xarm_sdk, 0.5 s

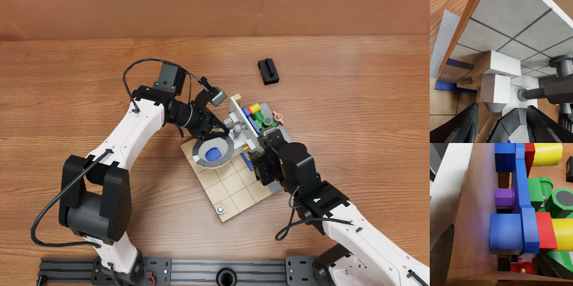R 292 -85 132, 69 38 -62, 48 -88 0, 56. L 345 15 155, -4 -80 -60, -72 -39 57, 43. Camera 25 33 888, 36 0 -93, 0 -100 0
right.set_servo_cartesian([292.4, -85.0, 132.3, -180.0, -52.0, 28.9])
right.set_gripper_position(513)
left.set_servo_cartesian([345.3, 15.2, 155.2, 136.2, -34.1, -33.0])
left.set_gripper_position(394)

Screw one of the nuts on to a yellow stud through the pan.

right.set_gripper_position(456)
left.set_servo_cartesian([359.0, 6.8, 158.5, 128.7, -32.9, -27.3])
left.set_gripper_position(398)
